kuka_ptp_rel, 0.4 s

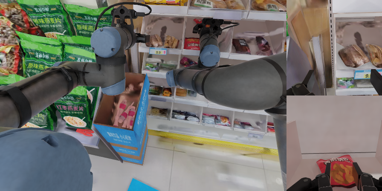R joints -69 -142 -84 35 65 4, 893 -197 51, 98 -7 -17, -7 -100 0, 35. L joints -89 -99 -116 0 85 3, 663 138 143, 82 -7 -57, -9 -100 0, 87. Camera 79 -2 609, 52 12 -84, 12 -99 -6

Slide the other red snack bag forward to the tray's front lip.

R: PTP_REL {A1 -0.83, A2 -1.43, A3 4.14, A4 -4.60, A5 0.73, A6 0.61}
R: GRIP(35.0)
L: GRIP(87.2)
